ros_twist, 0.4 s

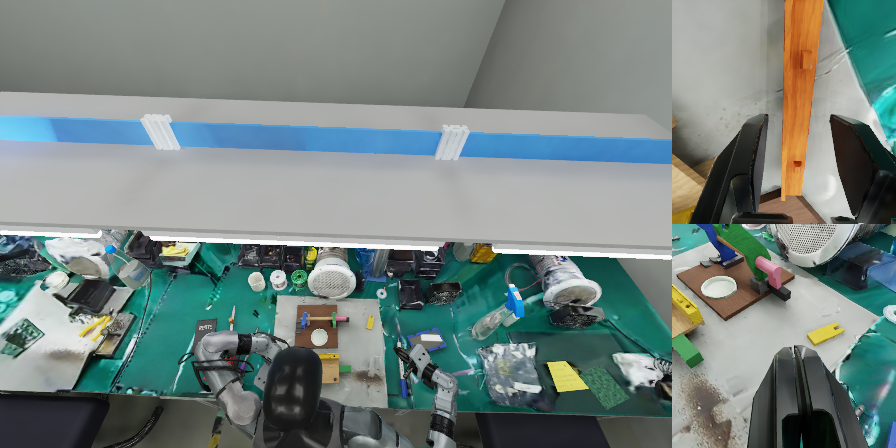R 222 -267 155, 60 71 -38, 76 -64 0, 0. L 172 125 25, 1 1 -100, 45 89 1, 35. Camera -48 -66 1090, 64 3 -76, 7 -100 2

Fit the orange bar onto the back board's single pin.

right_twist: {linear: {x: 0.000, y: 0.000, z: 0.000}, angular: {x: 0.00, y: 0.00, z: 0.00}}
right_gripper: {position: 0.000}
left_twist: {linear: {x: -0.001, y: 0.001, z: -0.013}, angular: {x: 0.00, y: 0.00, z: 0.00}}
left_gripper: {position: 0.036}
